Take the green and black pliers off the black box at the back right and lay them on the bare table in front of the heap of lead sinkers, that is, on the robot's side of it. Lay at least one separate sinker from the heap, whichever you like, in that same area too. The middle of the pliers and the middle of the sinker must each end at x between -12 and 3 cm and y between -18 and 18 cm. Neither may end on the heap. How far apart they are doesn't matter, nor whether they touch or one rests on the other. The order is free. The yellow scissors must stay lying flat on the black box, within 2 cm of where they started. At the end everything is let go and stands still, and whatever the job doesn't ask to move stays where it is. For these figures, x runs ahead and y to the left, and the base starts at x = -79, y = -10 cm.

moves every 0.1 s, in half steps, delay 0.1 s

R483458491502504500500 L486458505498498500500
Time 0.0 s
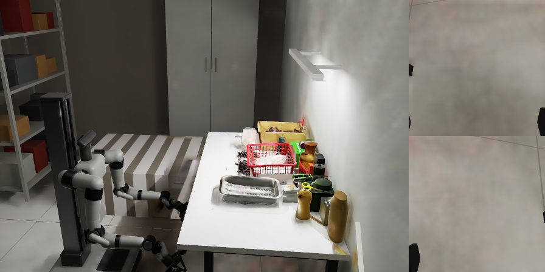C520 R476832632573566481494478403089e358781650 L484834772575566509491523403089e365781770

R467416484504506502500 L472418504496496500500
R462386474502508498500 L467392510494494500500
R458392467502508500500 L463400513494494502500
R456396477504508502500 L459404511496494502500
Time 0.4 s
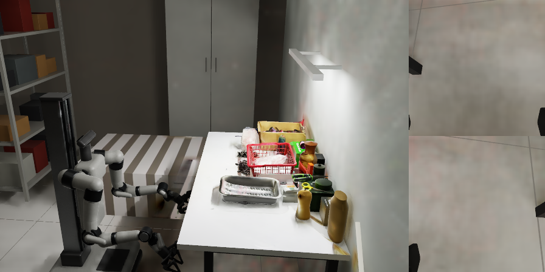C520 R469813629572566480490482402089e354782648 L478814774574567510495520402089e362782772

R455402479504508504500e490504499 L458406509496494502500e488506495
R459396481504506500500e500500500 L462402509494494502500e497504492
R461394483504506500500 L464400506492494501500
R463394484506506500500 L468398502492494501500
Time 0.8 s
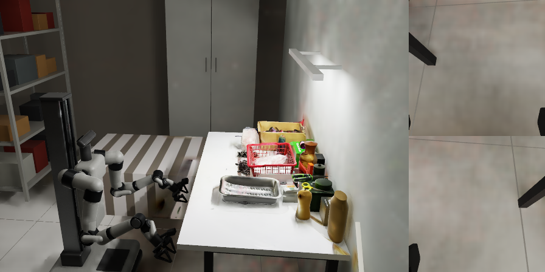C520 R459794624569569477484483403089e353781646 L470796778571569513501519402089e361782773

R469392486508506499500 L472394500492496501500
R479380483506506496500 L480388499492496499500
R481382479502504494500 L484388501494498494500
R485420479498506500500 L486426505498496500500
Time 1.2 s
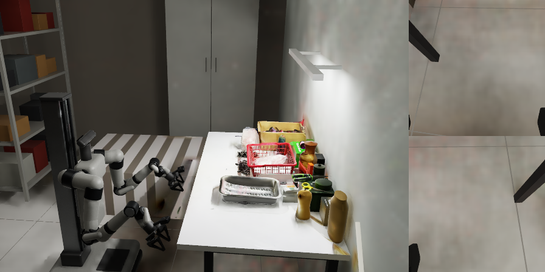C520 R454774623570569480482490402089e356776642 L465776778572569511503513401089e365778774

R488422473498504498500 L491420511498498496500
R494448496504502504500 L494446498496500502500
R491424487504502496500 L490426503494502496500
R491442493502504504500 L491446493494500504500
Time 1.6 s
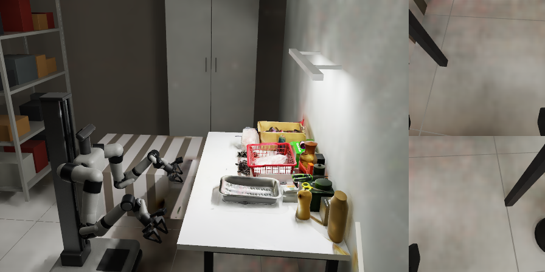C520 R453762619569569478479490403089e356765639 L464764781572568512506512401089e365767776

R493422480502502496500 L494426502496500496500
R495440490502504504500 L496444494496498504500
R495420482502502498500 L496426502496500496500
R498440496504504504500 L496446494494500502500
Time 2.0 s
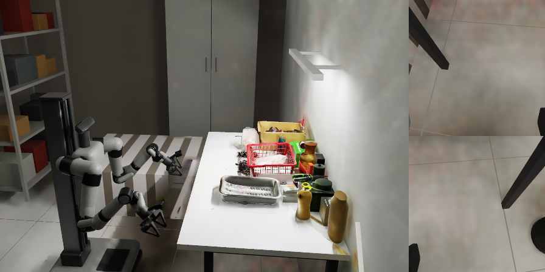C520 R452751617570568479478493403089e355755639 L463753782573567513507511401089e364758776

R495464490500506504500 L496466496496496506500
R497442486502506506500 L498444496494500500500
R497448492 L498450496496498504500
R497418480504506502500 L500424504496498496500
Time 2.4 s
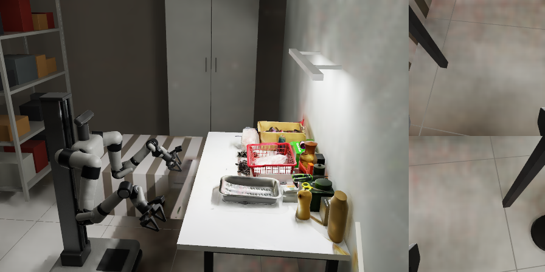C520 R451743614569569478475493403089e355745639 L462745783572568513509509401089e363748775

R499440488 L499442492496498502500
R499420480502504496500 L500424504494500496500
R497442488502504502500 L500440496494498504500
R499422482502502498500 L500422504496500496500
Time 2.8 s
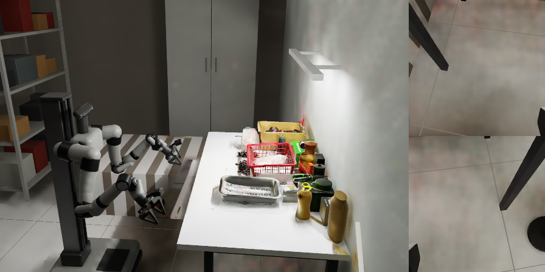C520 R451731611569569476472495404089e356735638 L462734784573568512510507401089e363739774

R499442492504504502500 L499442492496498504500
R501418480502504496500 L502422502496500496500
R497442486502506504500 L502442496496500500500
R497466492 L498462500496496506500
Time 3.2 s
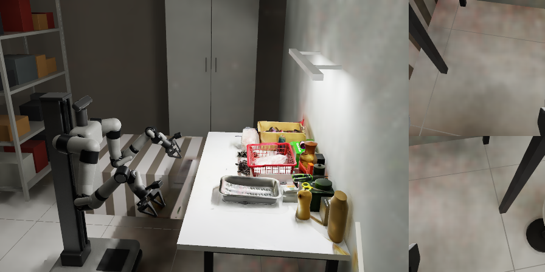C520 R451720609569568477471497404089e356724638 L462723784573567511511504401089e364729774

R499442492504504504500 L500442500496498500500
R497448490 L500444498496496502500
R497418482504504500500 L502422502496498496500
R499442490 L500442494494498502500
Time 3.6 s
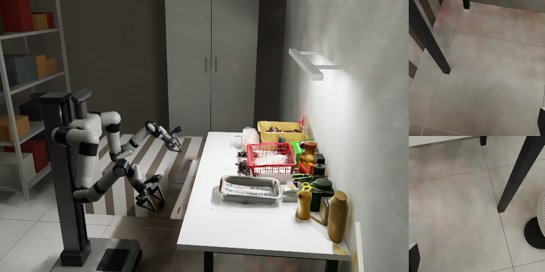C520 R451712608568570478470499404089e356714638 L463715785572568511513503401089e364719773

R499418482502506500500 L500424504496500496500
R497440484 L500440500496498504500
R497420480500508500500 L500424504498498496500
R497442486 L500440496496496504500
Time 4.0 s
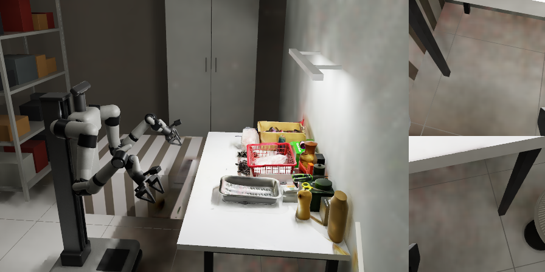C520 R451701606569569477469500405089e357704638 L462705786573568512515502401089e364709772

R497420482500508502500 L502422502498496496500
R497442488 L500438500498494504500
R499420480500504498500 L502422504500496496500
R497442488502506502500 L500440500498496500500
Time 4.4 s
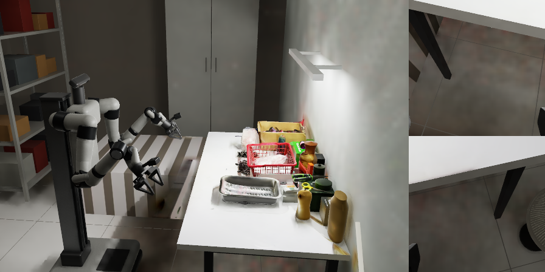C520 R450689603569569475466501406089e358693638 L463694787573567514517501402089e365699771

R497464492 L500462496498496506500
R497442488500506502500 L502440502500496500500
R497452492 L500446498498498502500
R499420484500506500500 L502422504500496496500
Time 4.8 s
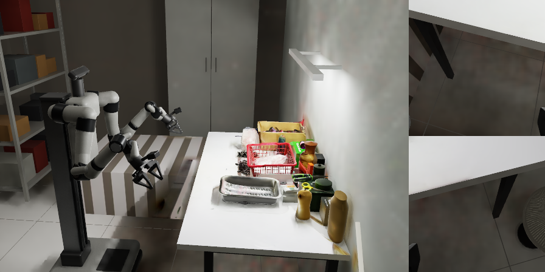C520 R450681601568569474463501407089e358683638 L463685788572567515520501402089e365690769

R499440486 L500440500498494502500
R497420480500508500500 L502422504500494496500
R499442486500506500500 L500440502498496502500
R497422482500508502500 L502420504500496496500
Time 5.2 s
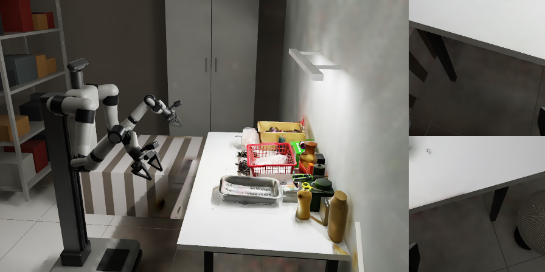C520 R450669599567568472461501408089e359673638 L463674789573567517523501403089e366680767

R499442488500506502500 L500440502498494502500
R499418484500508500500 L502422506500494496500
R497442488 L500438502498496502500
R497466492 L500462498
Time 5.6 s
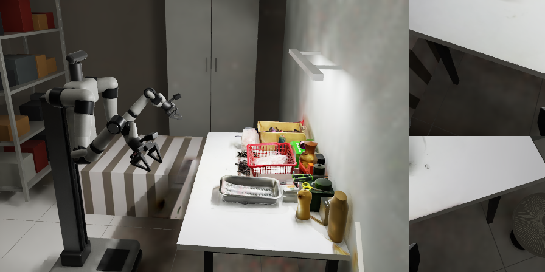C520 R450658596567568469458500409089e360664639 L463663790573566520526501403089e367671766

R498488498 L500484496
L500494496
R498504500 L500498496
hold
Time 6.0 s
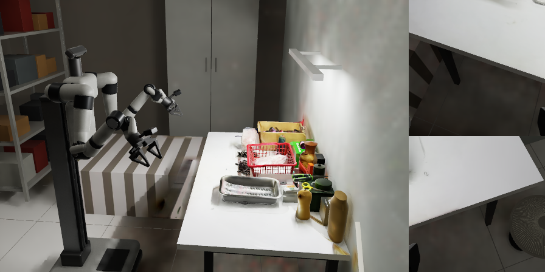C520 R450655596567568468457500410089e360659639 L463661790572566520526501404089e367666766

L500500496
hold
hold
hold
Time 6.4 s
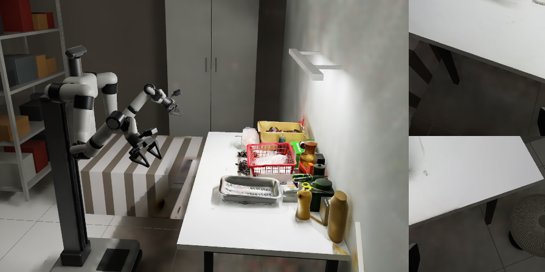C520 R450656596566568468457500410089e361659639 L463661790572567520526500404089e367666765

hold
B505497502
B509495505
B513492508
B516490508
B517490509
B517490509
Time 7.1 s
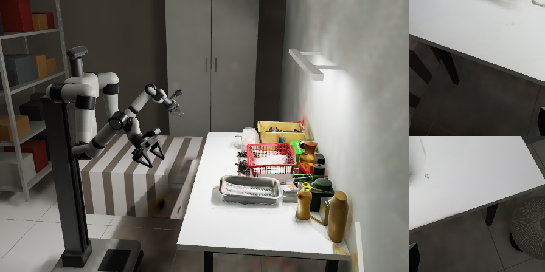C520 R454656595567568469458500409089e364660637 L465661789572567521528500404089e370666764

B517490509
B517490510
B517490510
B518490510
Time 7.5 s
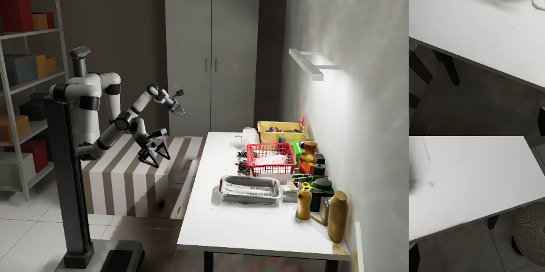C520 R461656595567568471459500409089e370660635 L468661789571567522529500404089e373666762

B518489509
B518489509
B517489509
B517489509
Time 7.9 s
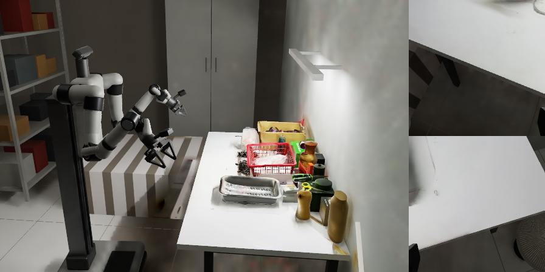C520 R467656595568568472461500408089e375660633 L471661789571567523531500405089e376666760

B517490509
B517490509
B517490510
B517490510
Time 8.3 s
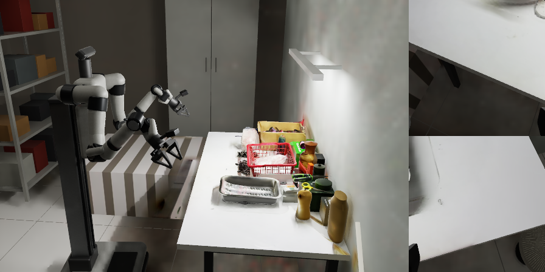C520 R474656595568568473463500407089e381660631 L474661789570567525533500406089e379666758

B517490510
B517490509
B517489509
B517489509
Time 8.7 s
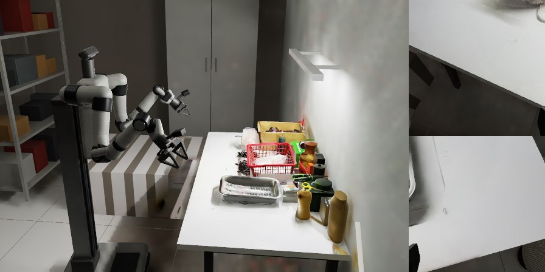C520 R480656595569568475465500406089e387660630 L476661789570567526535500406089e383666756

B517489509
B518490509
B518490509
B518490509
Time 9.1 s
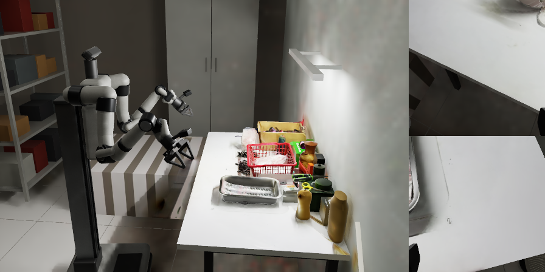C520 R487656595569568476467500406089e393660628 L479661789569567528537500407089e386666754

B517490509
B517489509
B517489509
B517489510
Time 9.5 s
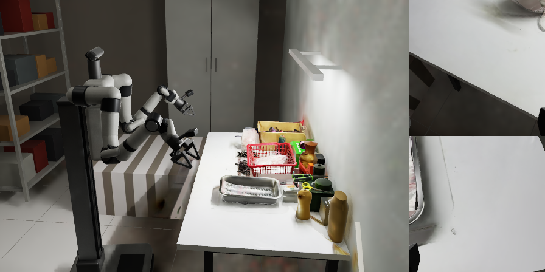C520 R493656595570568477468500405089e398660626 L482661789569567529538500408089e390666752

B517489510
B517490510
B517490509
B517490509
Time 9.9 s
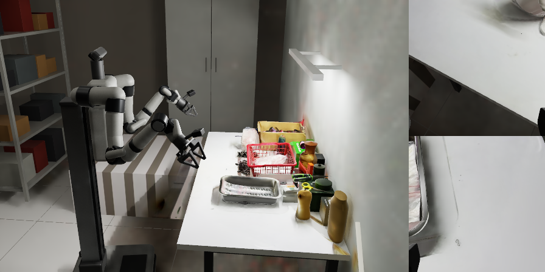C520 R500656595570568479470500405089e404660625 L484661789568567530540500408089e393666751

B517490509
B517489509
B517489510
B517489509
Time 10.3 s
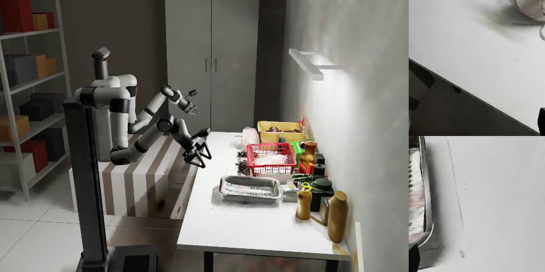C520 R506656596570568480472500404089e410660624 L487661789568567531542500409089e396666749

B517490509
B517490509
B517490509
B517489510
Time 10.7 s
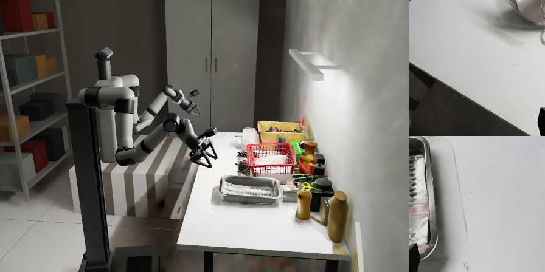C520 R512656597571568481474500403089e416660622 L490661790567567533544500410089e400666748

B517489510
B517489510
B517490509
B517490509
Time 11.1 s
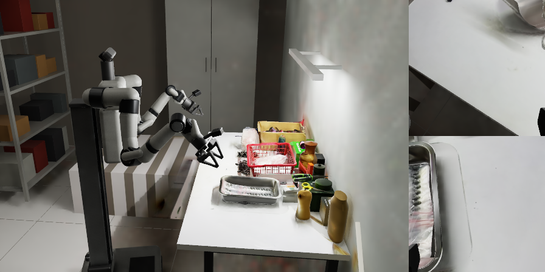C520 R519656597571568483476500403089e422660621 L492661790566567534546500411089e403666746

B517490509
B517489509
B517489509
B517489509
